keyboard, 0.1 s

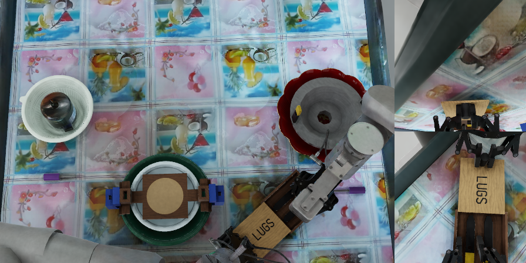R 210 1060 181, -32 88 -36, -74 1 68, 23. L 94 1056 100, 35 88 31, -67 0 75, 14. Camera 1089, 0 95 30, 100 0 0

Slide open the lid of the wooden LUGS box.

R> a1 f1 w1 e2 x1 L> x14
